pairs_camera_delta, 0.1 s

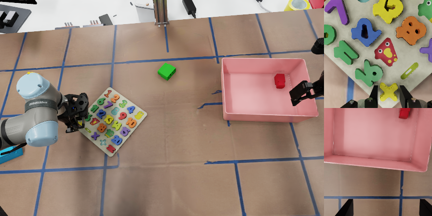R 414 -16 589, 6 41 91, 100 -6 -4, 87. L -339 63 860, 6 40 92, 14 91 -40, 32. Camera 808, -6 -41 -91

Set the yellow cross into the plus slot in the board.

R: position x=+0 y=+0 z=+0 grip=+1 | L: position x=+1 y=-7 z=-15 grip=+2
